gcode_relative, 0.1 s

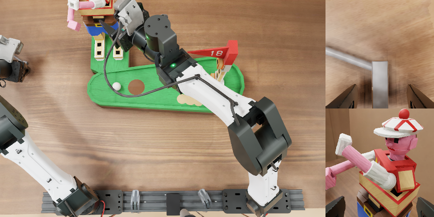R 474 154 284, 68 73 -8, 73 -68 8, 70. L 446 522 20, 42 -11 -90, -27 -96 -1, 50. Camera 32 22 907, 28 1 -96, -1 -100 -1

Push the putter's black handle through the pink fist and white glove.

T1 G91 G1 X0.0 Y0.0 Z0.0 A0.0 B0.0 C0.0 S70.2
T2 G91 G1 X-0.3 Y-0.9 Z-0.8 A-0.2 B0.1 C0.0 S8.7
